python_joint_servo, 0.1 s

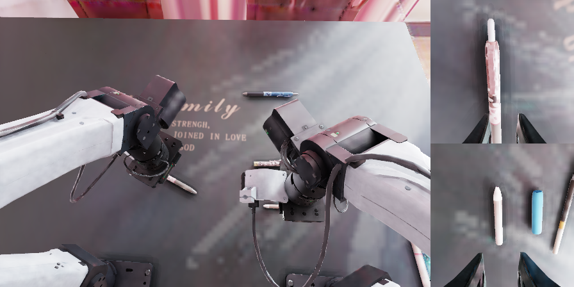R joints 30 75 45 -61 0 -61, 167 -134 65, -1 -1 -100, 100 2 -1, 28. L joints -24 88 49 -50 1 -88, 224 129 40, 3 -2 -100, 90 -44 3, 22. Camera 59 -11 557, 41 6 -91, 7 -100 -3
right.servo_j([0.525, 1.315, 0.793, -1.058, 0.001, -1.064])
right.gripper.move(0.028)
left.servo_j([-0.423, 1.531, 0.861, -0.871, 0.010, -1.539])
left.gripper.move(0.022)

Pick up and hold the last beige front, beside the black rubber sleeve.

right.servo_j([0.528, 1.311, 0.772, -1.037, -0.002, -1.060])
right.gripper.move(0.029)
left.servo_j([-0.393, 1.398, 0.818, -0.826, 0.094, -1.446])
